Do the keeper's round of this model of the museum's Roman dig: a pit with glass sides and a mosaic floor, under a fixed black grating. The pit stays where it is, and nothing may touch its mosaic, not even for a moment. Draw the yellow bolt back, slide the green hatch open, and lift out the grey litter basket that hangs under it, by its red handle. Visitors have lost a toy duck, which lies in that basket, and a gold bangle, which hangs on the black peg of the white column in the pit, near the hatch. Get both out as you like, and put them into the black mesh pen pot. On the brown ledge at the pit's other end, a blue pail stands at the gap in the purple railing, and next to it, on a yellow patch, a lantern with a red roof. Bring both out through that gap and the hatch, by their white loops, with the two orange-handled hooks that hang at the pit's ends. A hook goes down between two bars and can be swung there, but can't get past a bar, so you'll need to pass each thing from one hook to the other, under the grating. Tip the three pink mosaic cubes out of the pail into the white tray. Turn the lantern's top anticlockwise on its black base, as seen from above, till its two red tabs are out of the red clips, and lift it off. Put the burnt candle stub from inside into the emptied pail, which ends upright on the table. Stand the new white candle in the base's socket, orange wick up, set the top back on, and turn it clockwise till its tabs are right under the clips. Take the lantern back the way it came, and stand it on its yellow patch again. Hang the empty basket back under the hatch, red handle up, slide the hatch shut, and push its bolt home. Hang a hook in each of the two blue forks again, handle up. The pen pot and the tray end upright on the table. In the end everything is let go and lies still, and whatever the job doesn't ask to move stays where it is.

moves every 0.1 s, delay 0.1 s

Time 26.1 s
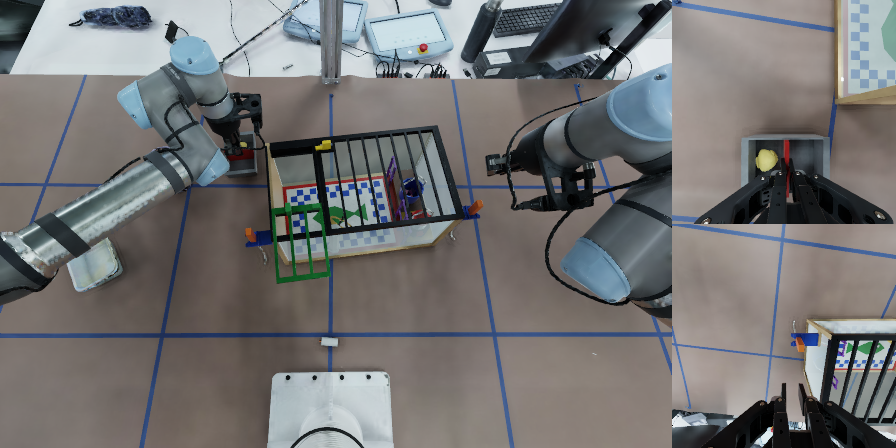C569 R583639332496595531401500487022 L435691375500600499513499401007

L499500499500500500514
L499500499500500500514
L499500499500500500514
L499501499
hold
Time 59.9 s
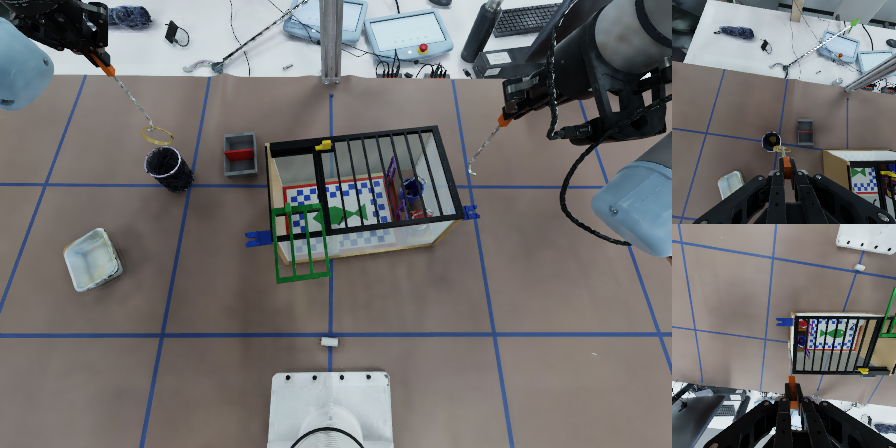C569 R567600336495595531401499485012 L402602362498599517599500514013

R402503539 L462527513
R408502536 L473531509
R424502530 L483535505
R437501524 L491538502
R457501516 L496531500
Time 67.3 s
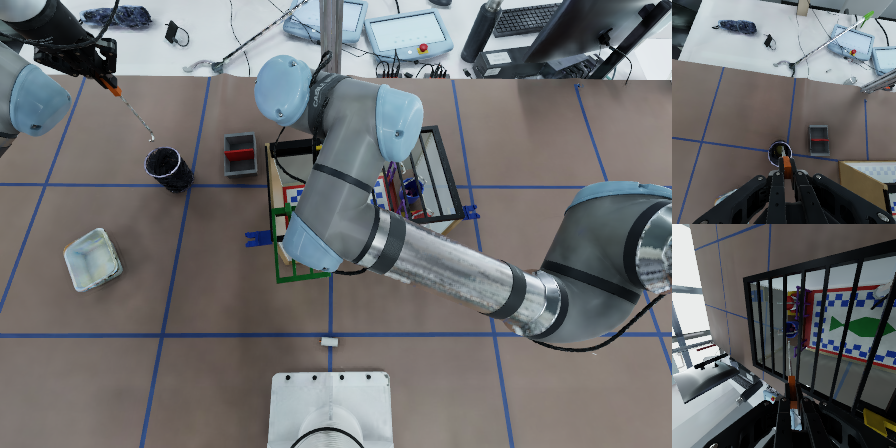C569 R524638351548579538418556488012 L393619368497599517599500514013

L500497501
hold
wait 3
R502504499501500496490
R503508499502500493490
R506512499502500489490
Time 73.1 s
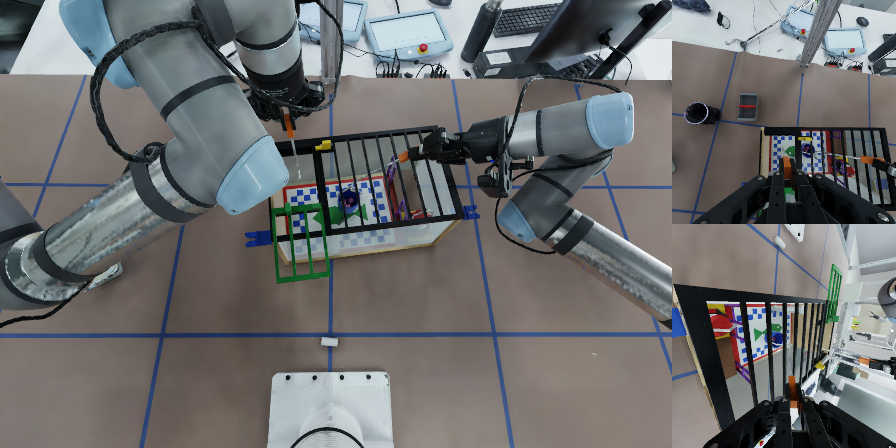C569 R542641342424561521436424491012 L481619342501599516599497514013

R499503498 L491546498505500464490
L491543497505500460490
L491541498505500459490
L495539499505500459490
L499539499505501460490
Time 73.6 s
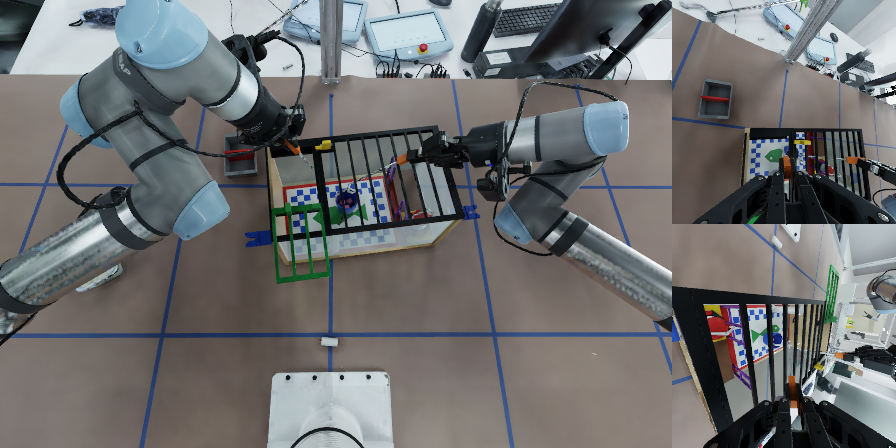C569 R541642342422559521439421492012 L481634342539589522590458513013

L503537499504501463490
L507537498504501466490
L505528498503501476490
L503519498502500484490
L501512498501500491490
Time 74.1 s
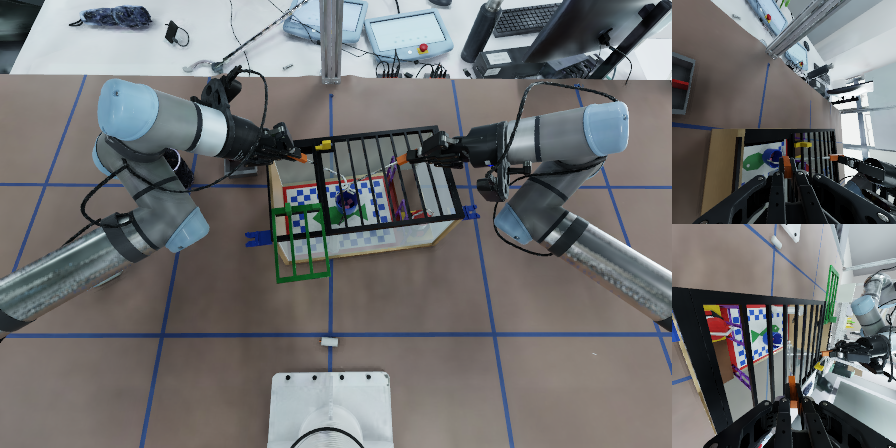C569 R541642341422559521439421491012 L482643343565571525572431510013

L500507499500500496490
L500504499
L500503499
L500502499
L500502499
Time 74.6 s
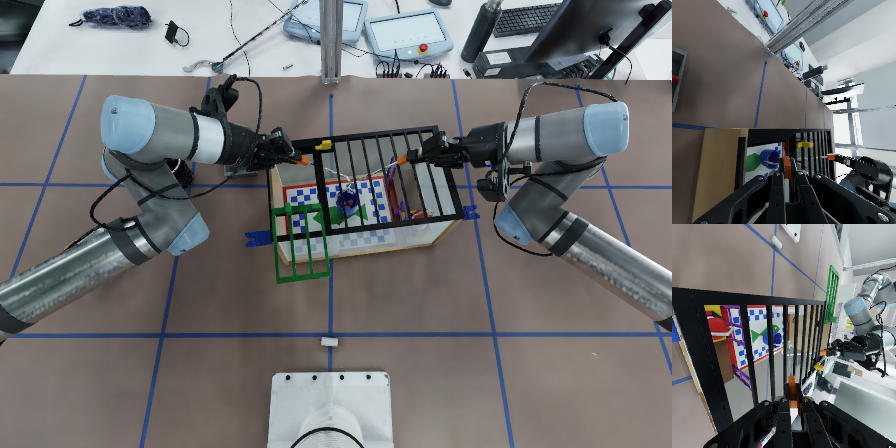C569 R541642341422559521439421491012 L482645343569568526568427509013

L500502499
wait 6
L500499496
L500499491
L500499487
L501498484
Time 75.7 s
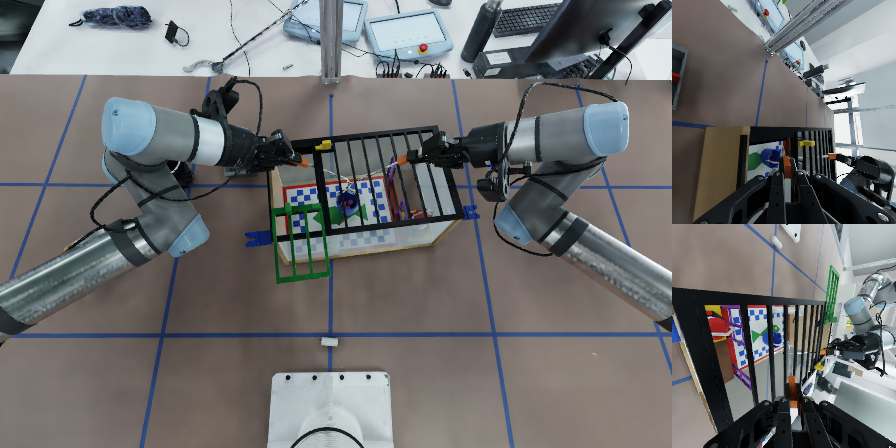C569 R541642341422559521439421492012 L482646342569568525568427509013

L501497482
L501495481500500502490
L499493483
L497491486500500504490
L494490490500500504490
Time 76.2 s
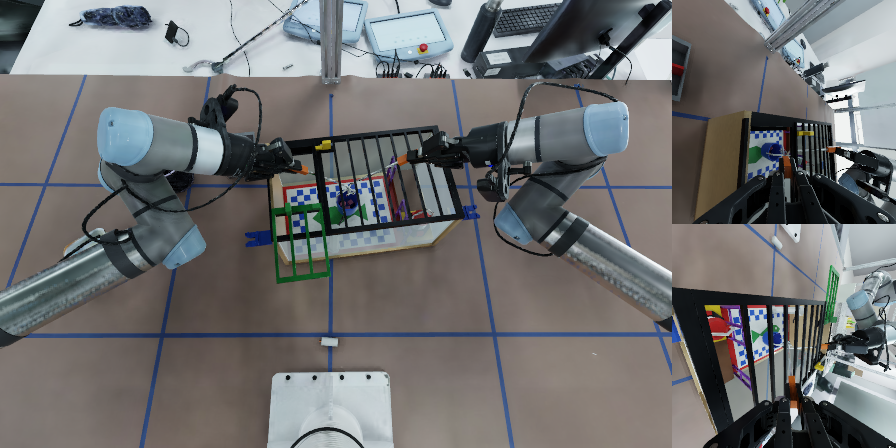C569 R541642341422559521439421492012 L482645336568568525569428510013

L492488493500500503490
L491489495500500501490
R500499500500500499490 L490489497500500498490
R499499500501500497490 L490492499501500496490
R499498500501500495490 L492494500501500494490
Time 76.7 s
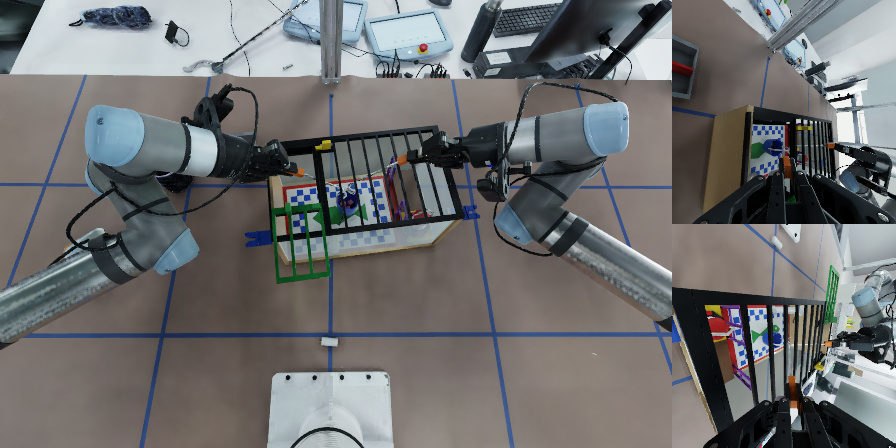C569 R541642341422559521438422492012 L480642334567570525570429510013

R498498500501500494490 L493497500501500492490
R498498500501500493490 L494500501501500491490
R496499499501500491490 L495502501501500491490
R494500499501500490490 L496502502502499491490
R492503498501500491490 L497503501501499492490
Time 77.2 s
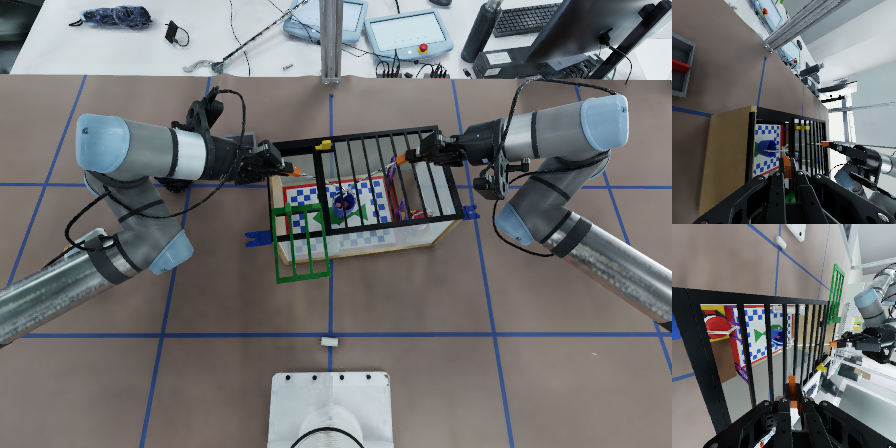C569 R540641342427564522433426491012 L478642334573563526564423509013

R490506498501500493490 L499504501501500494490
R489508498501500496490 L500503500501500496490
R488509499 L500502501
R490508502500500500490
R491507505500500501490
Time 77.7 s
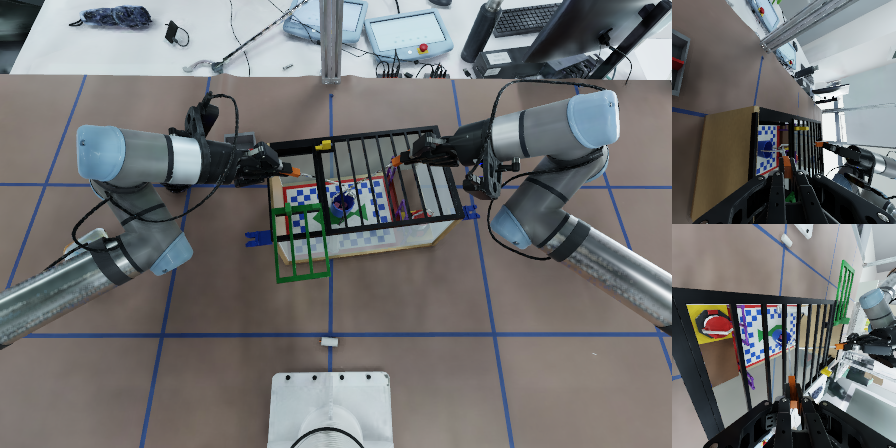C569 R538643341430568522429430490012 L478643334576560526560420508013

R493506510
R495504513
R496502515
R497501517499500501490
R498500519
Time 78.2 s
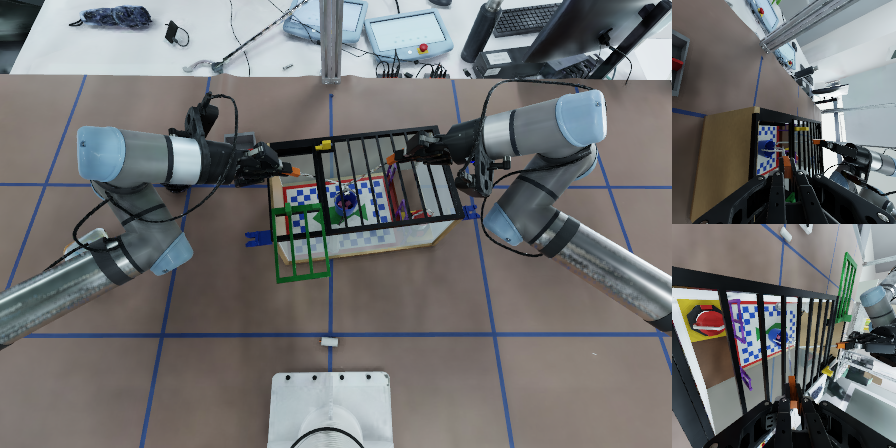C569 R536645344430568522430430490012 L478643334576559527559420508013

R498499519
R499499515
R499499510
R500499506
R500500503
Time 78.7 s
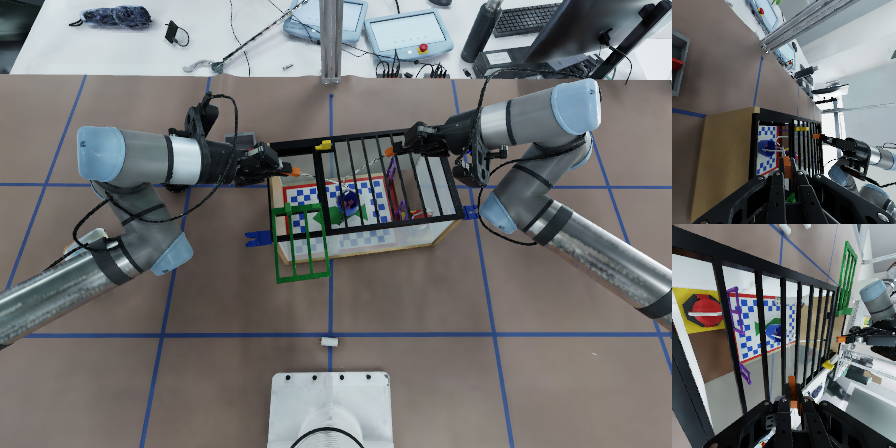C569 R535645349429567522430429490012 L478643334576559527559420508013

R500500502
hold
hold
hold
hold
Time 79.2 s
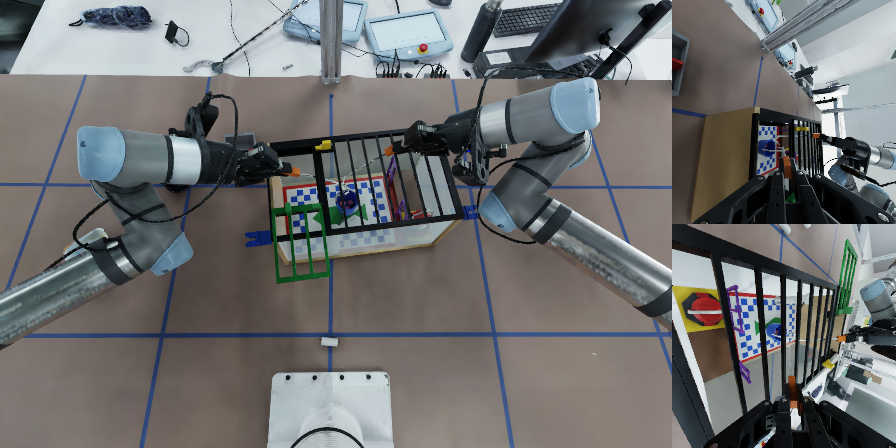C569 R535645349429567522430429491012 L478643334576559527559420508013

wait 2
L498493500499500505490
L496487501498500511490
L493477503497500521490
L491468505496500529490
L492464505495500535490
L493462505495500538490
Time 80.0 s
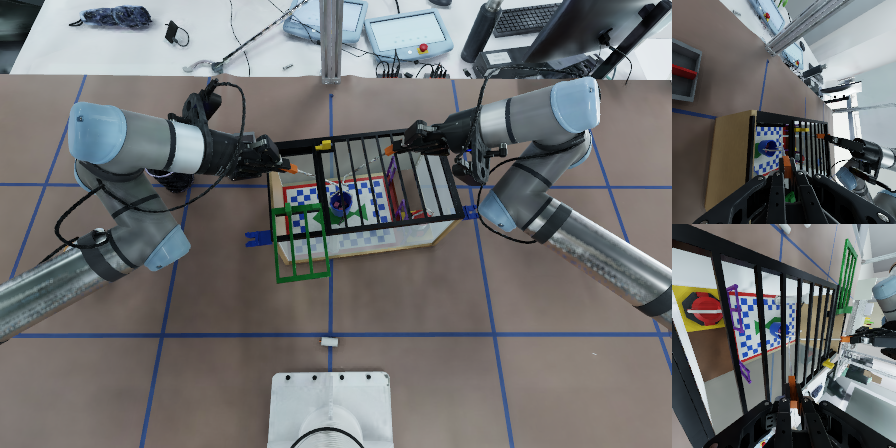C569 R535645349429567522430429491012 L477639335566571525571430510013

L496463505494500539490
L499465504494500540490
L502469504494500540490
L505471504494500541490
L507477503495500537490
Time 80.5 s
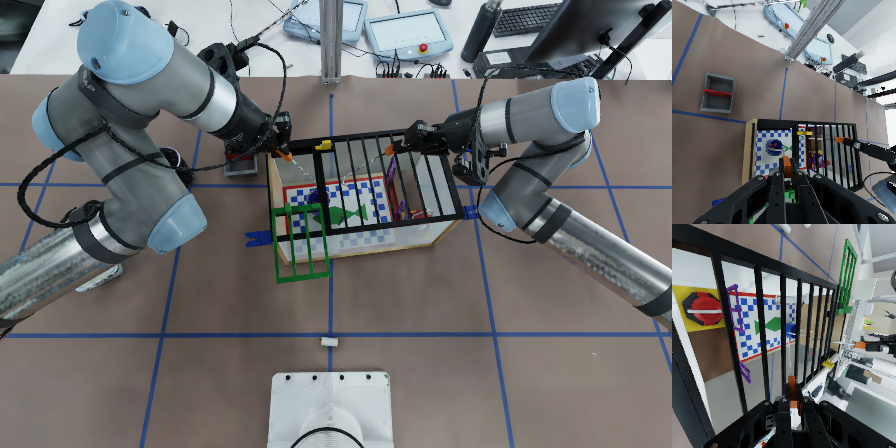C569 R535645349429567522430429491012 L477628337528594520594469514013

L508482502495501534490
L507482501496501526490
L505479501497501519490
L503468501498500512490
L502459501498500506490
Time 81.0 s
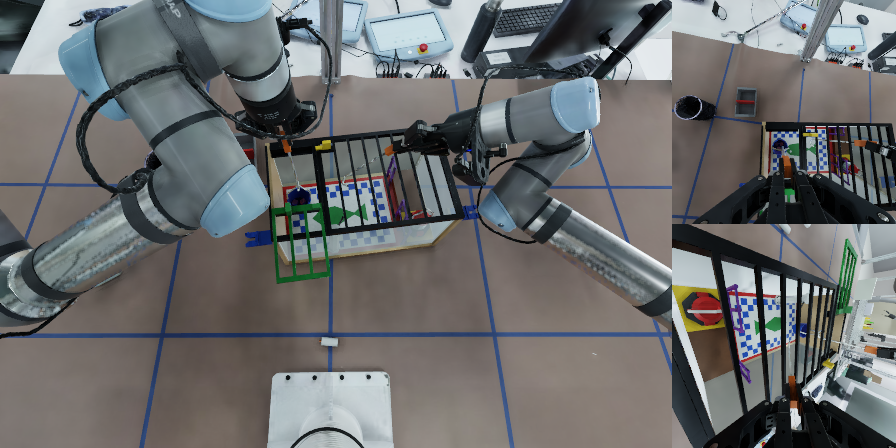C569 R535645349429567522430429491012 L479622338500599516599498514013

L501446502498500503490
L499436503
L499430503
L499426502
L499425502499500500490
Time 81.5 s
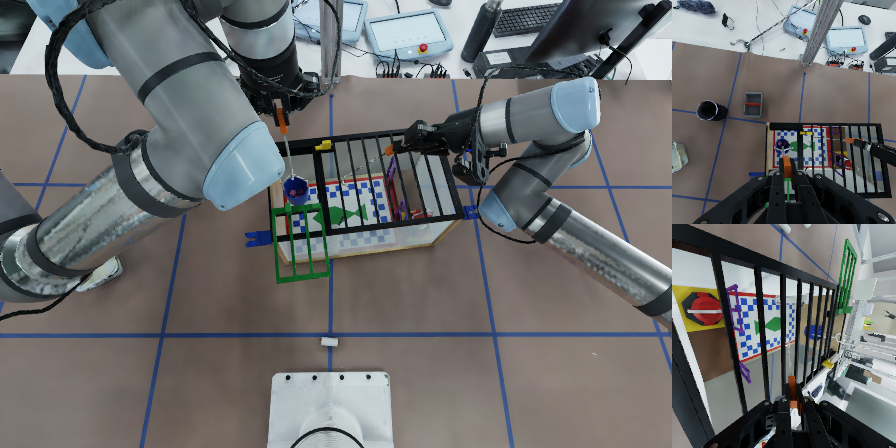C569 R535645349429567522430429491012 L479607338497599514599501514013

L500424502
L500427502
L500429502499500499490
L498441502
L497450501
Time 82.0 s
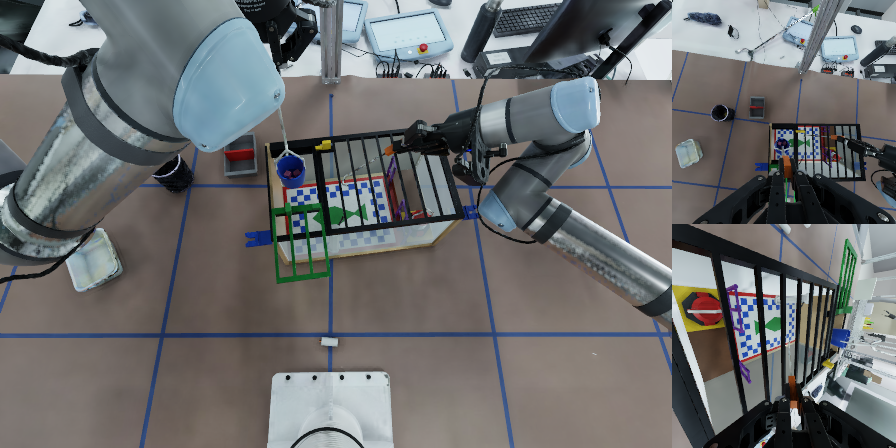C569 R535645349429567522430429491012 L479586339498599513599500514013

L490463499499499500490
L483473496
L471484492499497500490
L461491487500496500490
L445497482500494500490
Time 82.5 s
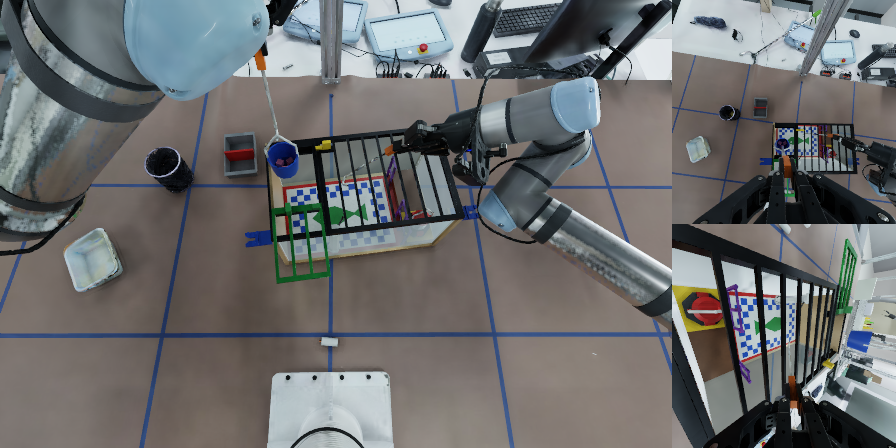C569 R535645349429567522430429491012 L476575338498599512599500515013

L432501478500492500490
L421502474500491500490
L414503472500490500490
L412506470500490500490
L412510469500490500490
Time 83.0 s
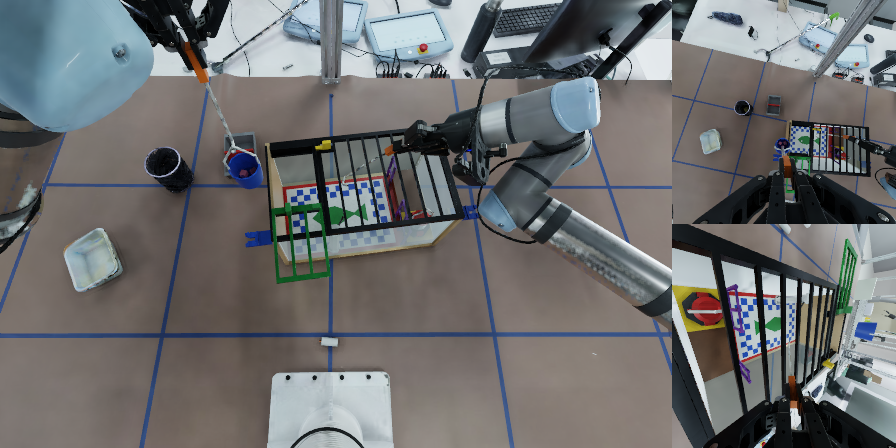C569 R535645349429567522430429491012 L453575330497599512597500523013

L414517468501491500490
L416523468501491500490
L420532468501492501490
L423538468501493501490
L426545469502494501490
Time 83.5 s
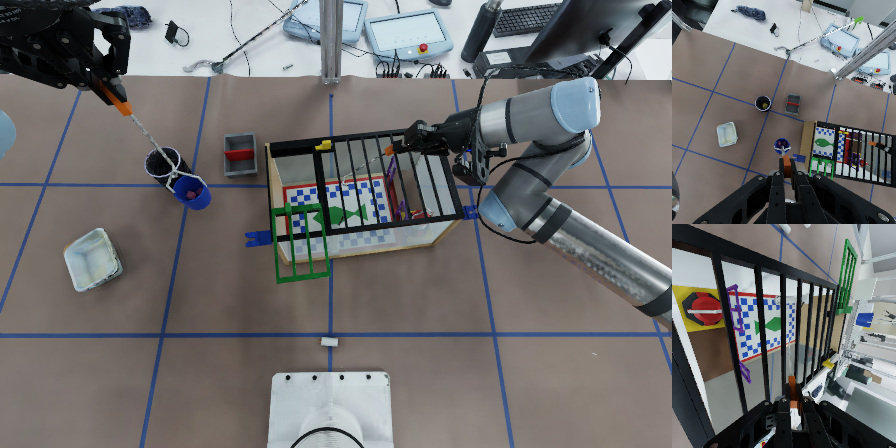C569 R535645349429567522430429491012 L431581322496599512595500532013

L428551469502495501490
R505494500501500497490 L430553469502496501490
R509488500501500494490 L433555469502496501490
R515475499503500486490 L440557472502496500490
R521464499503500479490 L448559475501497500490
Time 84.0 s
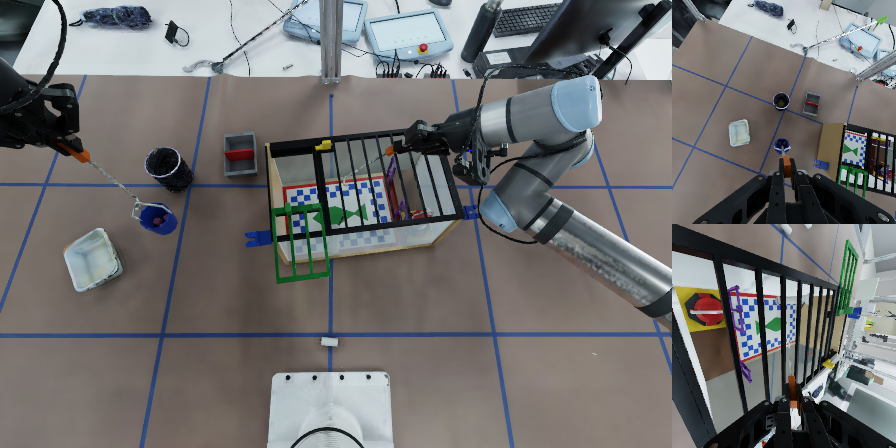C569 R536644349431569522428431490012 L409596313494599514593501537013

R517460497504500472490 L460564481
R511458495505500468490 L470569485
R503463491505500466490 L482572490
R495467489505500465490 L490573494
R488473485505500463490 L495565497
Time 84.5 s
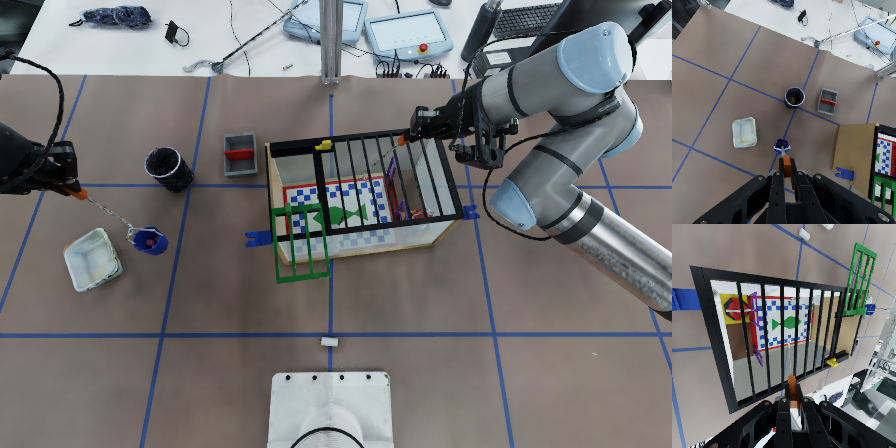C569 R539632348455586526411457488012 L398617307494599514592500539013

R481478483505499461490 L497556499
R476483481505499458490 L498542499
R472487480506499455490 L499531500
R469494477506499453490 L499526500
R468500475507499452490 L499525500
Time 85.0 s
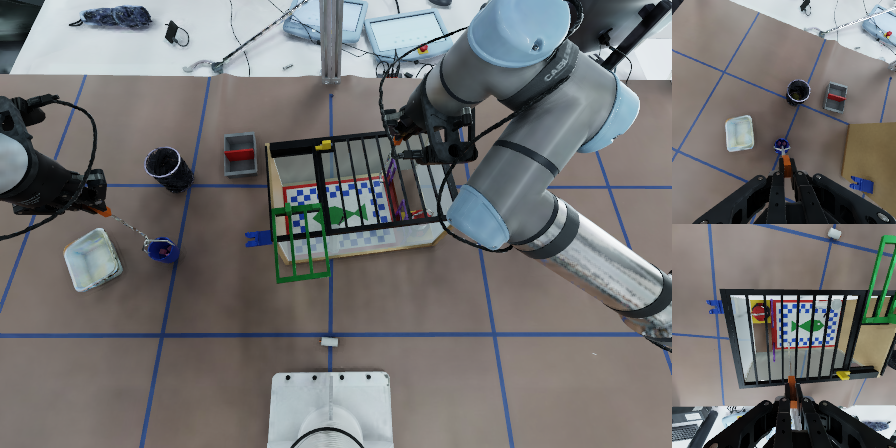C569 R533628344490595530401494487012 L397630307494599514592500539013

R471508472506499453490 L499525500
R474513470506499454490 L499526500
R479517471506499458490 L499523501
R484520471506500461490 L499520501
R494526475505500467490 L496514509
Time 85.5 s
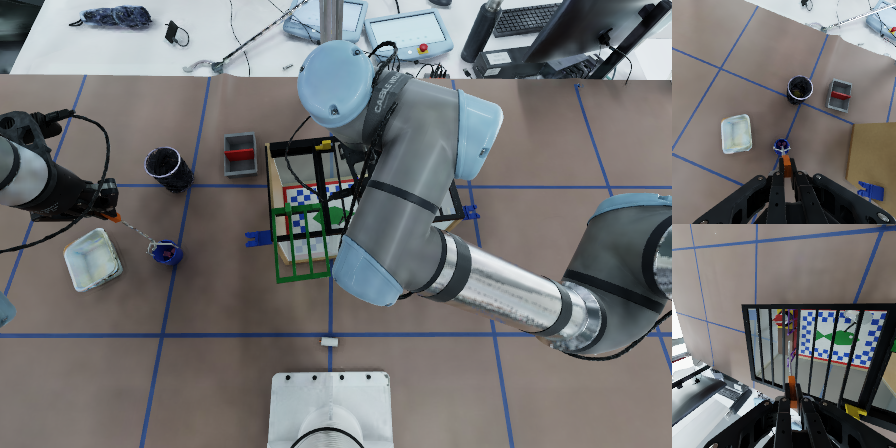C569 R525631336534587536410541488012 L397637307494599514592500539013

R503530479504500472490 L493509516
R512531485503499479490 L490506523
R519530489502499486490 L488503528
R516522494502499492490 L490501523
R513516496501500495490 L492500517
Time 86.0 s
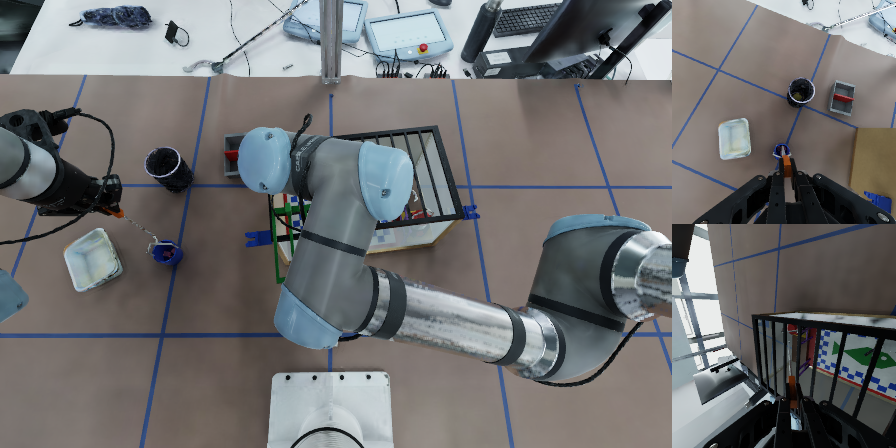C569 R527640330557572540425565489012 L395640312494599514592500539013

R508509498 L495500510
R504505499 L497500506
R503503500 L498500503
R502502500 L499500502
hold
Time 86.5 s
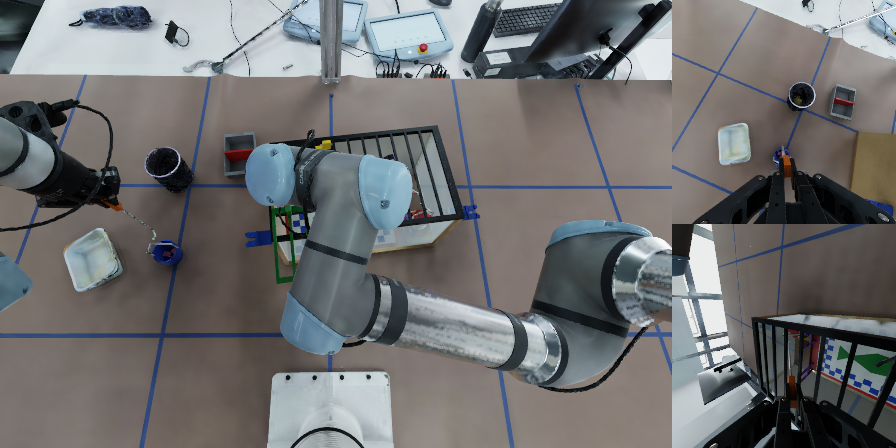C569 R529643330558571540426567490012 L394640314494599514592500539013

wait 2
R502501495
R503502490
R503501482
R503500476
R500496474
R497493475500500501490
R493492480500500498490
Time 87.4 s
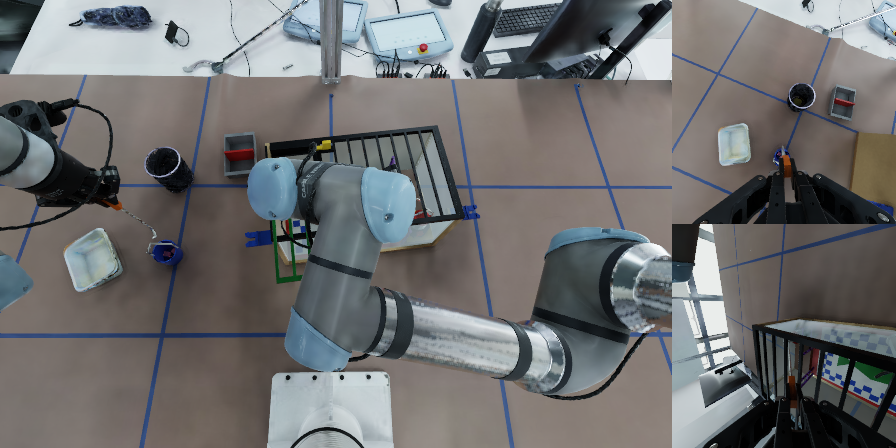C569 R530643325559570540426567490012 L394640315494599514592500539013

R490492486501500495490
R486492491501500491490
R483493495502500487490
R483494496502500485490
R483495497502500484490
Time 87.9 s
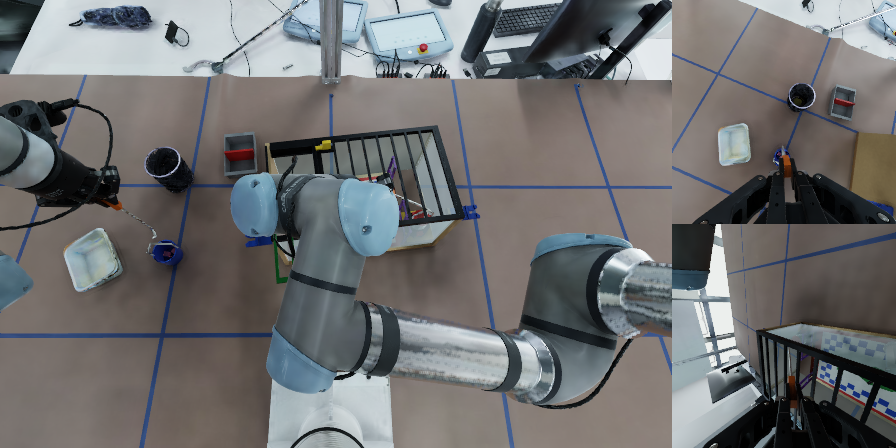C569 R527641320564565540432573491012 L394640315494599514592500539013

R487496498502500488490
R491497499501500492490
R494498500501500496490
R496498500
R497499500
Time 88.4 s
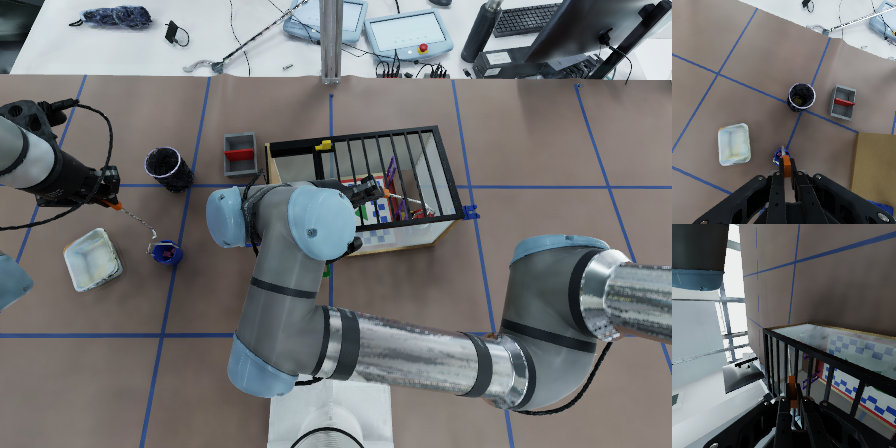C569 R524640320571558541440580492012 L394640315494599514592500539013

R498499500
R498499500
R498498500
R498498500
R498498500
R498498500
R498498500
R498499500
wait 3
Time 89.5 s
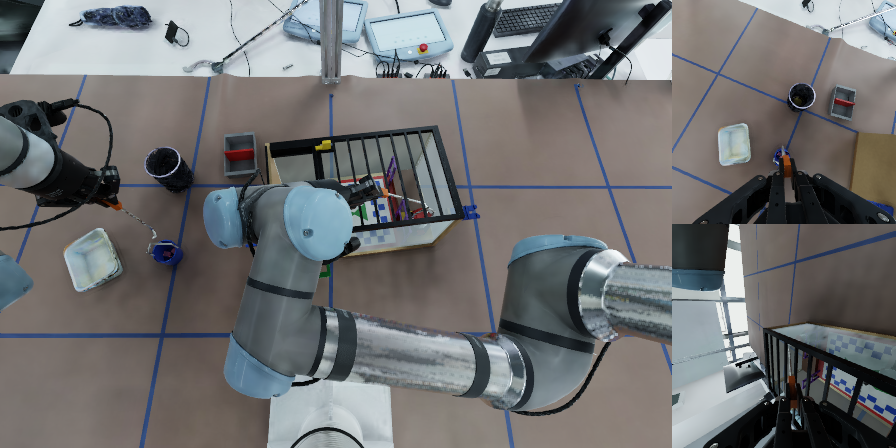C569 R523640320571557541440580492012 L394640315494599514592500539013

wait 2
R499500505
R499500510
R498500519 L500491500
R497499528 L500481500
R497499536 L500462500
R496499541500500499490 L500445501
R495499543 L500427501
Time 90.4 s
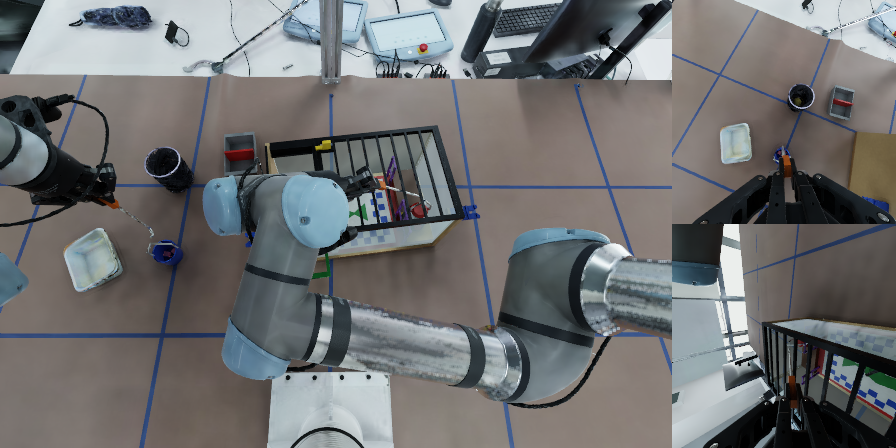C569 R522640327571557541440580492012 L394635314494599514592500539013

R495499544 L500413500
R496499541 L505413502
R496499537 L511418503
R497497529500500501490 L522431506501502500490
R497496522500500503490 L533442510
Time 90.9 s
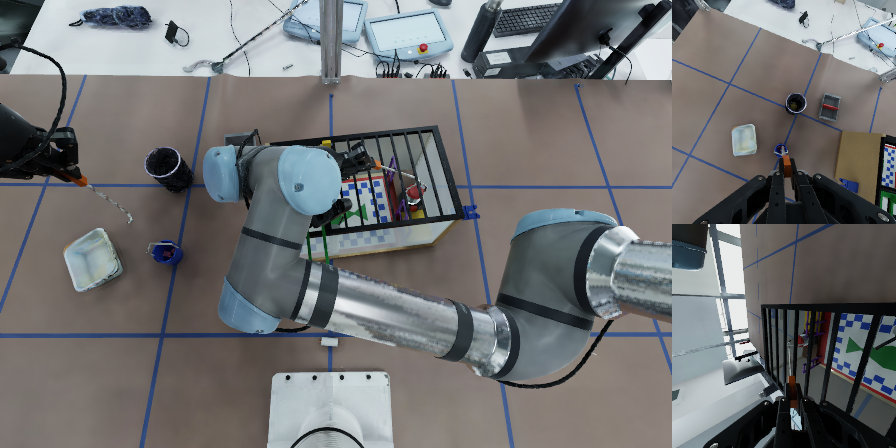C569 R521641338571557542441580492012 L395611315494599514592500539013

R497492513499500506490 L548457514501504500490
R496488507499500510490 L559469518501505500490
R497482504498500516490 L576481524500507500490
R498477502497500521490 L590490528500508500490
R503475502496500526490 L601495531500509500490
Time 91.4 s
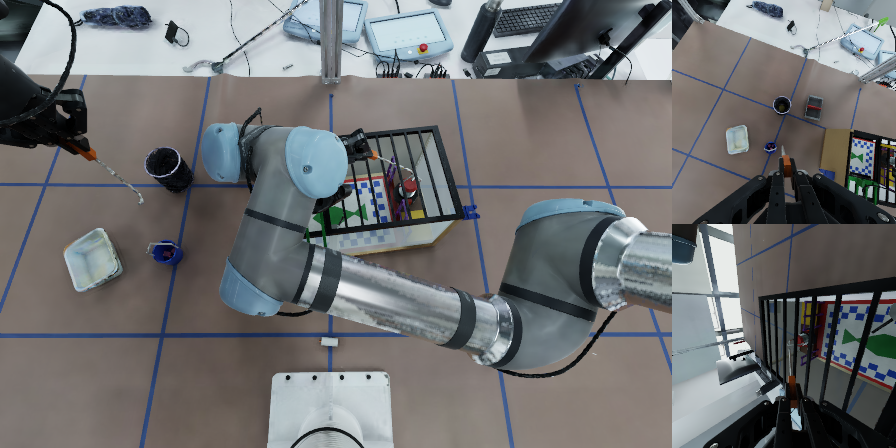C569 R519637341565564541433574491012 L412600320495599515594500534013

R507472502495500531490 L608497532500510500490
R514471502495500536490 L611498533500510500490
R519470503494500539490 L613498533500510501490
R527472504494499544490 L613498533500510500490
R533474504494499547490 L612498532500510500490
